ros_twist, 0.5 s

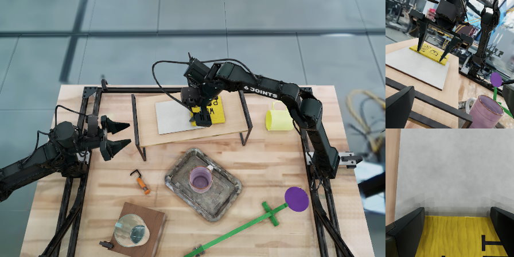R 178 25 169, -9 49 -87, 98 17 -1, 61. L 75 236 210, 27 -96 -1, -86 -25 45, 81. Camera -312 4 1072, 43 1 -91, 1 -100 -1

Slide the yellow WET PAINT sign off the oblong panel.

right_twist: {linear: {x: 0.005, y: -0.028, z: 0.001}, angular: {x: -0.09, y: -0.01, z: 0.00}}
right_gripper: {position: 0.060}
left_twist: {linear: {x: 0.000, y: 0.000, z: 0.000}, angular: {x: 0.00, y: 0.00, z: 0.00}}
left_gripper: {position: 0.081}
